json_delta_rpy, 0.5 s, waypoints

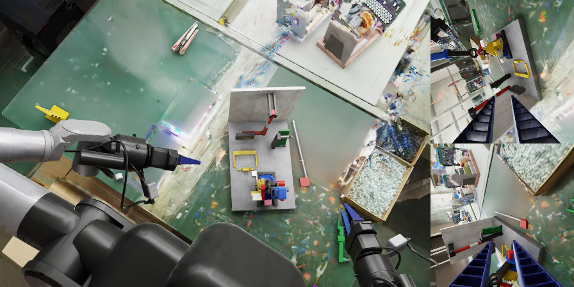R 383 -231 172, 71 46 -54, -43 -32 -84, 34. L 272 188 196, 40 -73 -55, -4 58 -81, 27. Camera 118 25 1130, 24 15 -96, 53 -85 0

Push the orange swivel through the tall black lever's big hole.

{"right": {"position": {"x": -94.7, "y": -1.0, "z": -74.5}, "rotation": {"roll": 7.5, "pitch": 29.0, "yaw": -8.4}}, "left": {"position": {"x": 22.4, "y": 35.8, "z": 21.0}, "rotation": {"roll": 10.9, "pitch": -18.8, "yaw": -24.8}, "grip": 0.27}}
